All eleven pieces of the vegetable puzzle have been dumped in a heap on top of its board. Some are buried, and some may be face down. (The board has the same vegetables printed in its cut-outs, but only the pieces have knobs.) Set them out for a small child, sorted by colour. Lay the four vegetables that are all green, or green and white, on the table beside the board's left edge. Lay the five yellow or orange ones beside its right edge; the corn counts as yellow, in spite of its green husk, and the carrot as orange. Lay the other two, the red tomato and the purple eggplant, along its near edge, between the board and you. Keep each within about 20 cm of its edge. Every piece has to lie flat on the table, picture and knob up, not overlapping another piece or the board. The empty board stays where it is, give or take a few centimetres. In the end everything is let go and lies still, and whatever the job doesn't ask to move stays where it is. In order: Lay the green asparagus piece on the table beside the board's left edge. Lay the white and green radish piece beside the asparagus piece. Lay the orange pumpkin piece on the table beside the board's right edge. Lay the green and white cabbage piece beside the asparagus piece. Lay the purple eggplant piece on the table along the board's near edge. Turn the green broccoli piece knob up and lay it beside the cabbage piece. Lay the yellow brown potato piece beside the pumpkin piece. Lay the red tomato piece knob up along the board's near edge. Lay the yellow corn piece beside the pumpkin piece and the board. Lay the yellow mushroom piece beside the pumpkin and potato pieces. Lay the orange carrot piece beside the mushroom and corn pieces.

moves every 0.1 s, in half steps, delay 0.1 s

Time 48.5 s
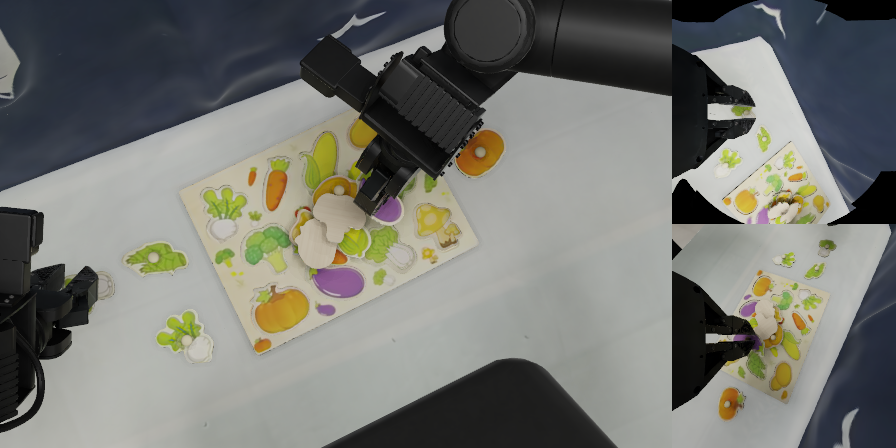C577 R511758316484598490563518576012e592667310 L427757293505588547599500490025e394659198

R556504372507498483490
R559512367507498481490e541540468
R554528372506498485490e530548467
R548542377503498488490
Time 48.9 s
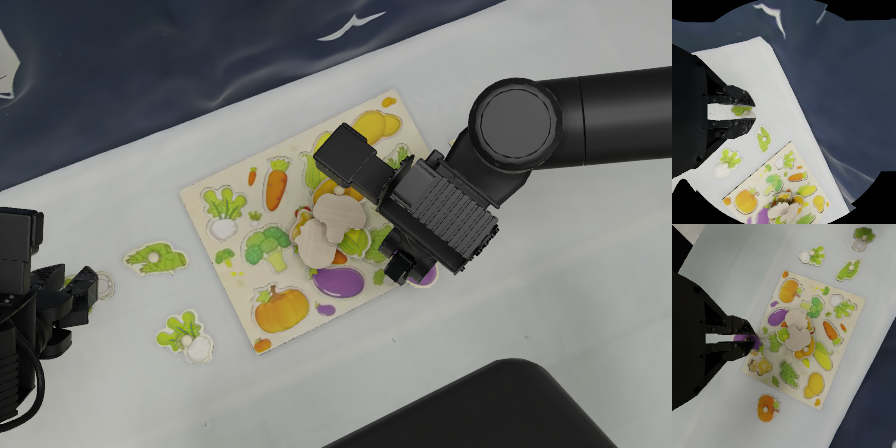C577 R521758295495600498564504577012e599670306 L427757293505588547599500490025e394659198

R536556419502498492490
R520562452
R507546483
R504532493
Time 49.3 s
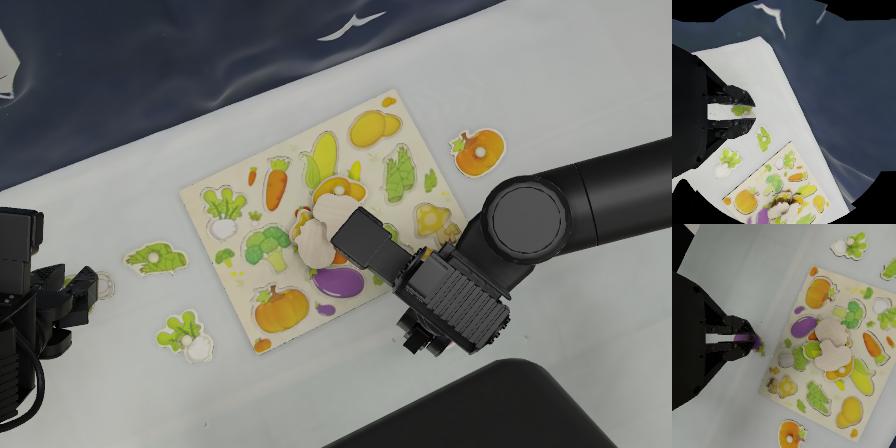C577 R527768281499600500564500577012e602678301 L427757293505588547599500490025e394659198

R501514498
R501504498
hold
hold
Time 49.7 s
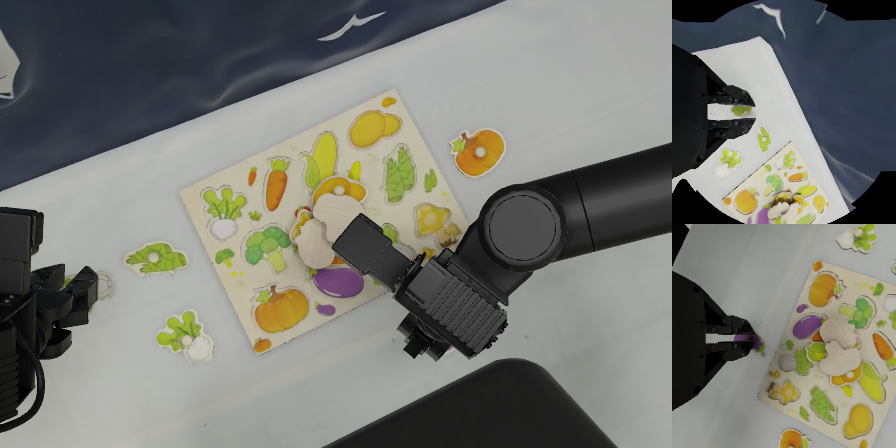C577 R527771281499600500564501577012e601679300 L427757293505588547599500490025e394659198

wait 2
R500500500501500498540
R500500500501500498540
R500484500500500500540
R502470501500500500540
R485444525498494506530
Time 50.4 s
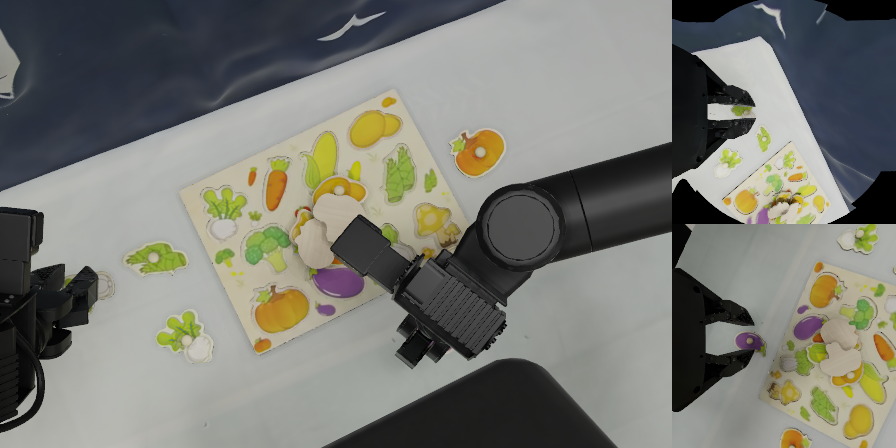C577 R528770280500600500564500577053e601678301 L427757293505588547599500490025e394659198

R469424549496488513520
R443444596492478527508
R428478625488468534500
R433496637492472529500
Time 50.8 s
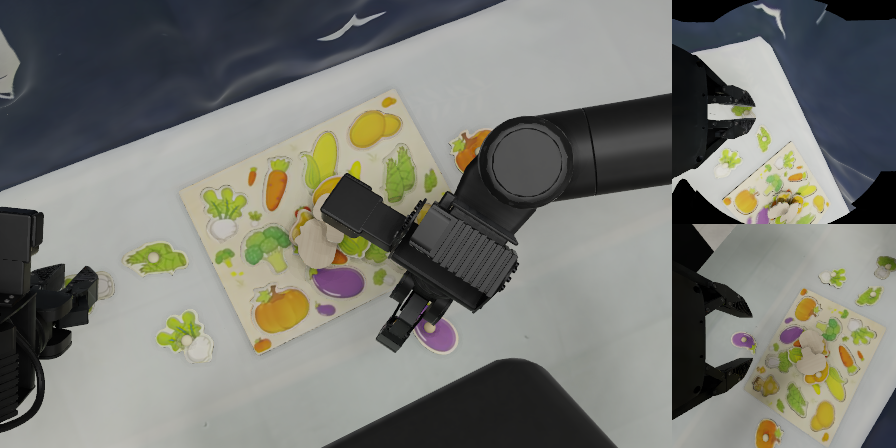C577 R518760293484598489548517586078e600671305 L427757293505588547599500490025e394659198

R436496619493478525500
R456496579495486517500
R472496552500494508500
R486498521
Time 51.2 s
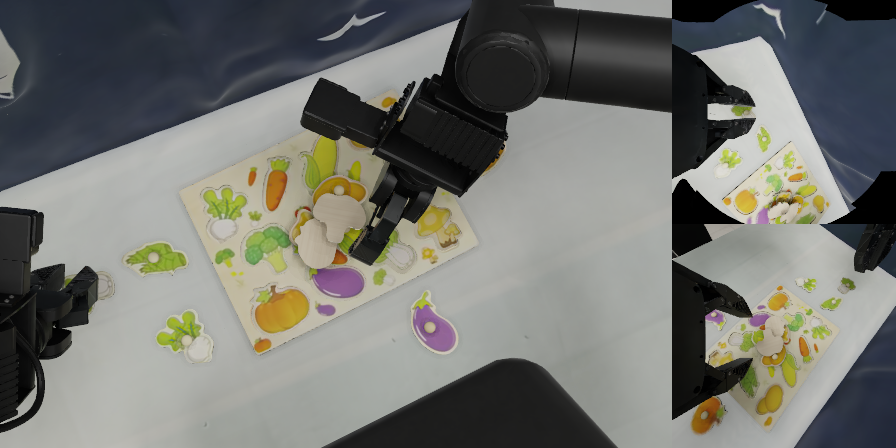C577 R509760310473595483535526590078e595668308 L427757293505588547599500490025e394659198

R493498508
hold
hold
R491500502502492501500
R485502502503486503500
